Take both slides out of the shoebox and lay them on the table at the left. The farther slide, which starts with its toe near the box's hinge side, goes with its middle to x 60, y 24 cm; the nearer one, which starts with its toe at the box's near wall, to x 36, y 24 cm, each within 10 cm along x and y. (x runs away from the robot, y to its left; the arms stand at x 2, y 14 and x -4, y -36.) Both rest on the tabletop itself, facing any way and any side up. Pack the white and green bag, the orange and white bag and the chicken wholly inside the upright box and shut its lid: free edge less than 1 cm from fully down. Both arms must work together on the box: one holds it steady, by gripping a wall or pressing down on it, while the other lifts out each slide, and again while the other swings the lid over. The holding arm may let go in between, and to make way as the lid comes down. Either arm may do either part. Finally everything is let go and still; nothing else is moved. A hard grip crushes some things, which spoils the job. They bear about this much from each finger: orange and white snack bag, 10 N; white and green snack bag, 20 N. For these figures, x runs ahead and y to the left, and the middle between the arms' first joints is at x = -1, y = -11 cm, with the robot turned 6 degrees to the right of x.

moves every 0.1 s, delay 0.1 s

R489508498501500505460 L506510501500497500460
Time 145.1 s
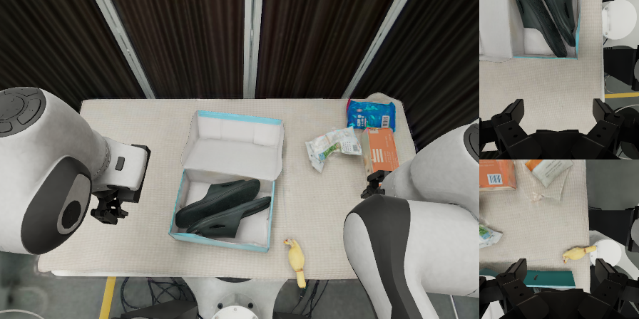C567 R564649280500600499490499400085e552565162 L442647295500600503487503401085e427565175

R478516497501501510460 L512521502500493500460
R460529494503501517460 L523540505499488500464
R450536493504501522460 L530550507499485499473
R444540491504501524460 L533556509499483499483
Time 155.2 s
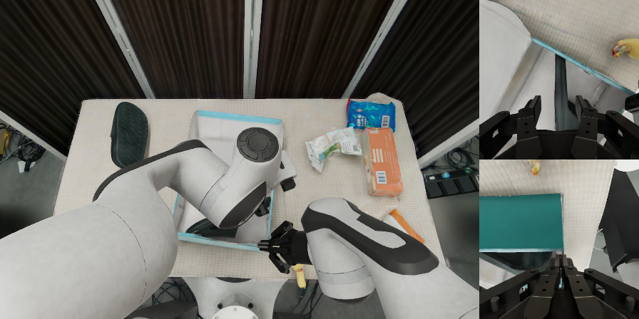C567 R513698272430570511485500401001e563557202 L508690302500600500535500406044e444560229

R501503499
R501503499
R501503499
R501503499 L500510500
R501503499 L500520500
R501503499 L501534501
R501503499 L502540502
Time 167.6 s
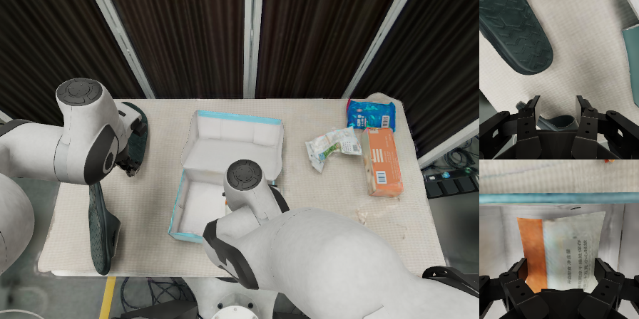C567 R502716298500600500485500401080e535567230 L420683322484599497586513451044e434558223

R499516502
R500515501
R499510500500500500505
R498504500500500500505
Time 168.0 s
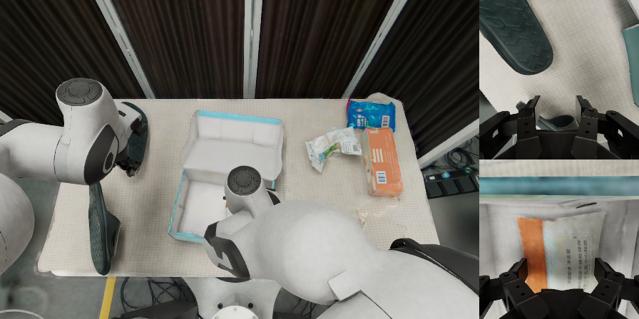C567 R502724298500600500485500401081e532571236 L420683322484599497586513451044e434558223

R499498501
hold
hold
hold
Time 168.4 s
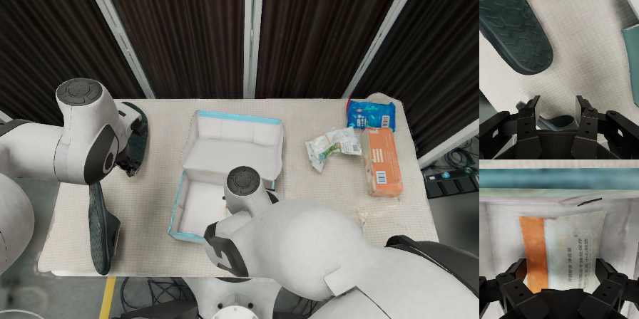C567 R501724298500600500485500401085e532571236 L420683322484599497586513451044e434558223

R500488499
R500476499
R500455499
R501445498
R504439496500495500480
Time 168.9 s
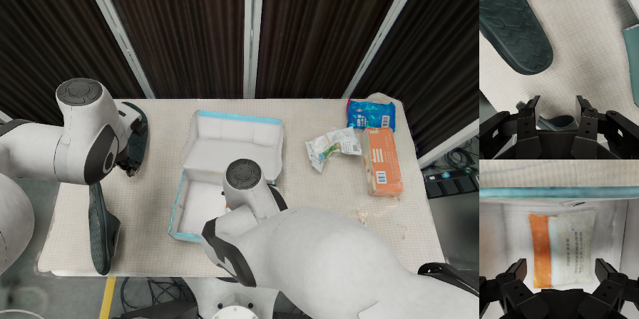C567 R501711299500600500485500401085e537566228 L420683322484599497586513451044e434558223

R507441493500491500480
R517466485499478500484
R526488479499465499494
R531504476500461500500
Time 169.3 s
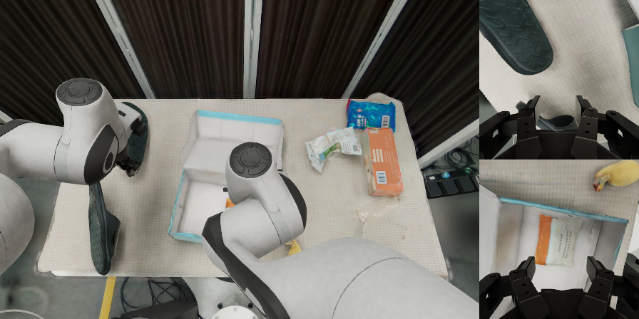C567 R505691294500600499511499401065e548558211 L420683322484599497586513451044e434558223

R529501477501461500500
R527498477501462501500
R528500477500462500500
R529501477500462500500
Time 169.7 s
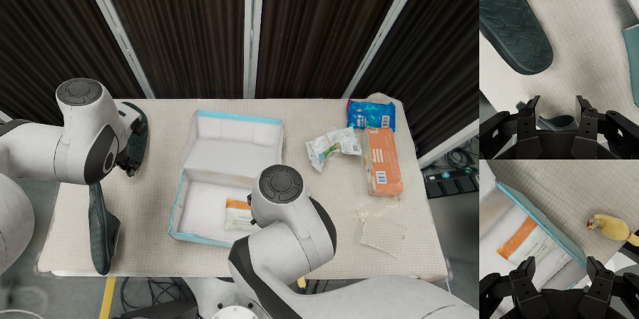C567 R517692284500600499565499424065e556557201 L420683322484599497586513451044e434558223

R528500477500462500500
R527499477500462501500
R528499477500461501500
R528502477500461501500
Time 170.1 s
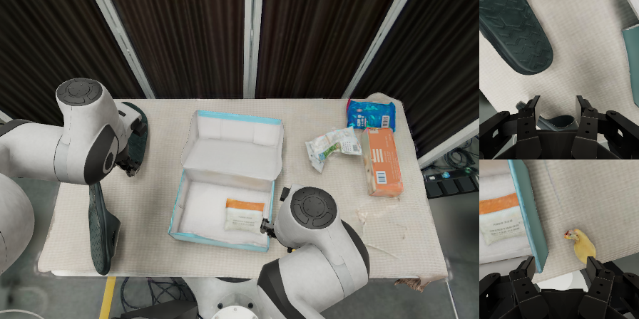C567 R529692275501600499597499474065e566558190 L420683322484599497586513451044e434558223

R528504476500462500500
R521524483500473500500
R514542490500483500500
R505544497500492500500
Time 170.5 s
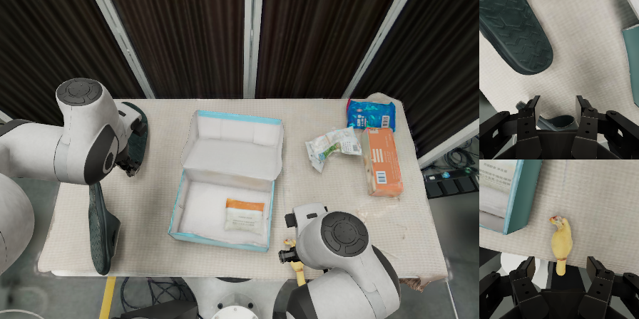C567 R539698266500600499598500522065e574560184 L420683322484599497586513451044e434558223

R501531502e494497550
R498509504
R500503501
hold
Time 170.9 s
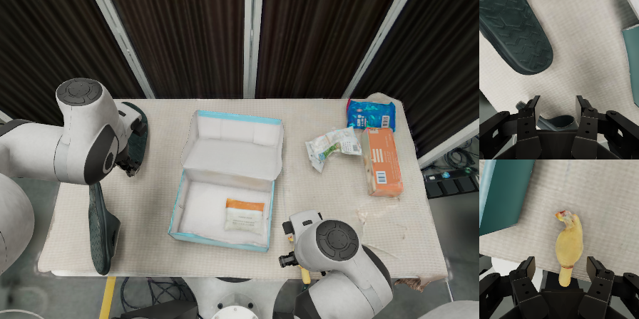C567 R540708266500600499597500525065e571558200 L420683322484599497586513451044e434558223

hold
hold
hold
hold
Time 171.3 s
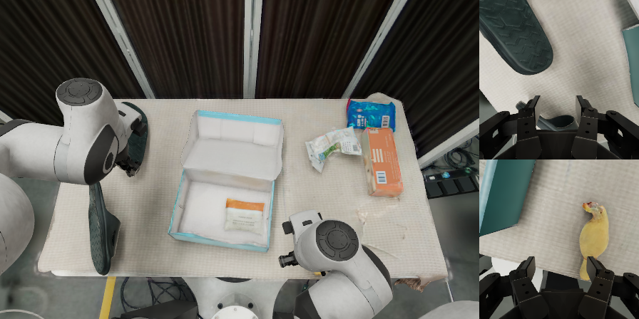C567 R539708266500600499597500525065e571558200 L420683322484599497586513451044e434558223

hold
R512502509
R523505517
R532517524501499500500
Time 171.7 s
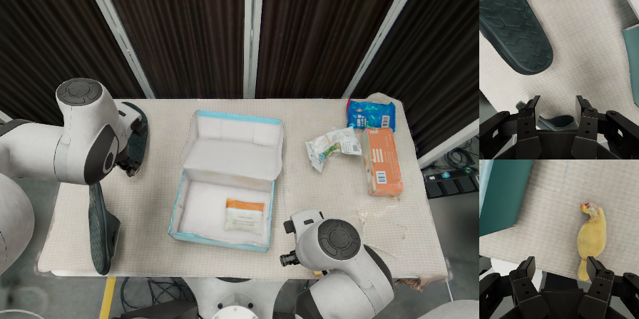C567 R542709267500600499597500525065e570559202 L420683322484599497586513451044e434558223

R529528523
R514533513
R504531508e415515548
R502521503500500500460e439513531
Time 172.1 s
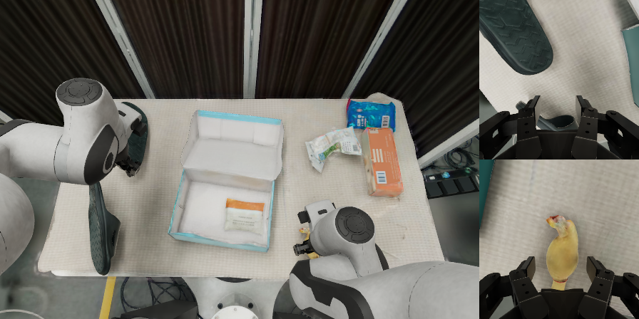C567 R550717274500600499596500526065e556559216 L420683322484599497586513451044e434558223

R507518500501500499460e454511525
R504515497501499499460e466509519
R500509497501499499460e480506511
R500503500500500500460
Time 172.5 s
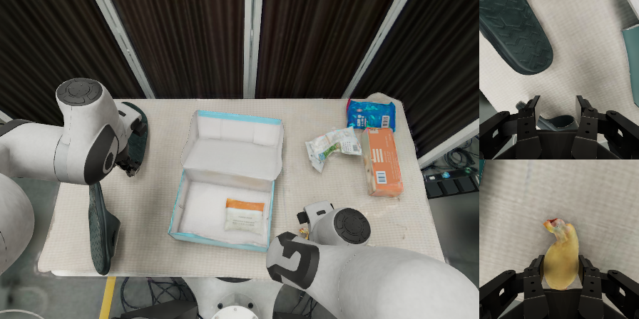C567 R551721274500600500596500527037e544562222 L420683322484599497586513451044e434558223

R501500500499500500466
R500500500499500500466
R500500500500500499466
hold
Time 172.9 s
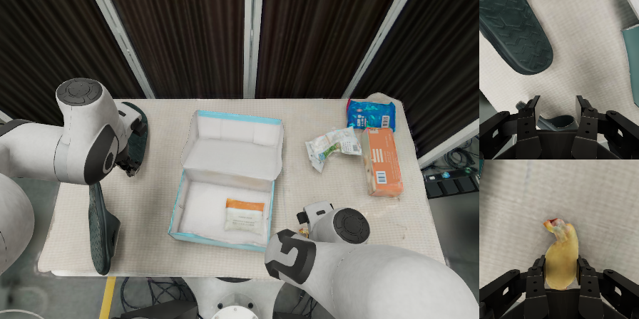C567 R551721274500600500596500527034e543562223 L420683322484599497586513451044e434558223

hold
hold
hold
R501487500
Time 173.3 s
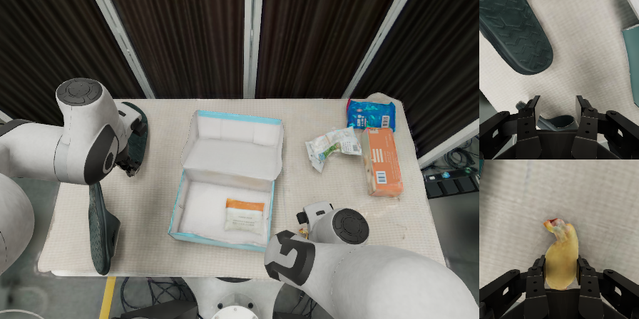C567 R551721274501600500596499527034e544562222 L420683322484599497586513451044e434558223

R501474500
R499449497e616488424
R501429494e631500393
R499412500501503498490e624511382
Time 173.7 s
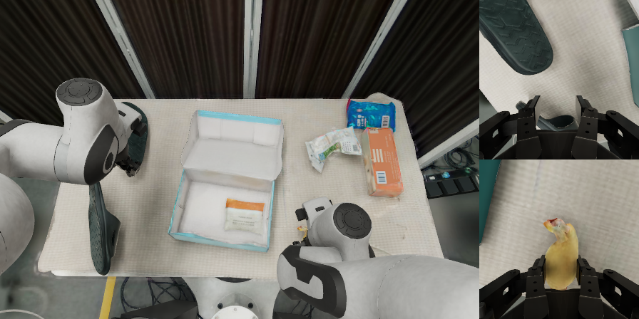C567 R548716275497600498596503527034e556560214 L420683322484599497586513451044e434558223

R499398508503506495490e606520383
R485416524505512491490e558514432
R465447534504517491490e504501493
R439488534500515496490
